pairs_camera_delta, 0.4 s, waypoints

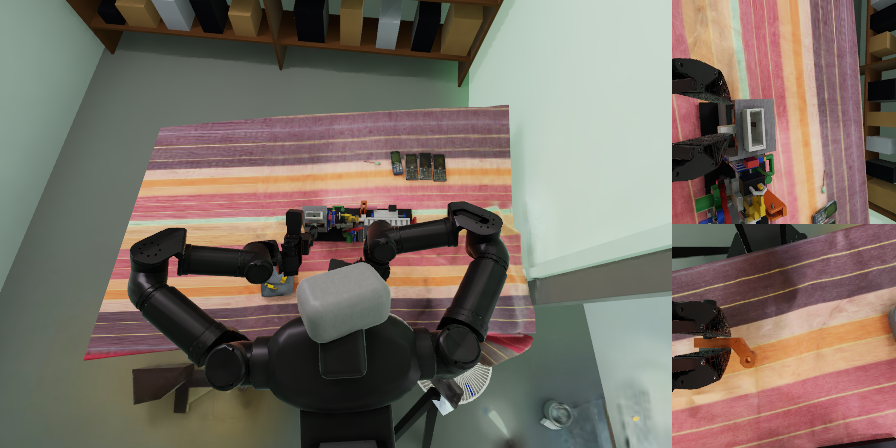R 89 223 1166, -7 36 93, 18 -91 37, 12. L -105 9 1151, 11 -38 92, 99 10 -8, 33. Camera 1286, -2 -30 -96

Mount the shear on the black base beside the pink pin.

R: position x=+28 y=-42 z=-27 rotation rx=-7.8 ry=-10.9 rz=+15.3 grip=-12 | L: position x=+3 y=+16 z=-16 rotation rx=+15.8 ry=+8.6 rz=+7.8 grip=+1
